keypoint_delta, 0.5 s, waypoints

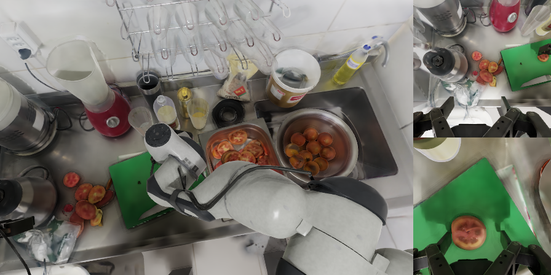R -123 946 233, 2 100 1, 98 -2 -19, 88. L -463 641 19, -3 97 25, 99 -1 16, 88. Camera 1207, 0 94 35, 100 0 0

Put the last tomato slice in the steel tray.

R490505504499499498490503500 L500500500495500500504500501
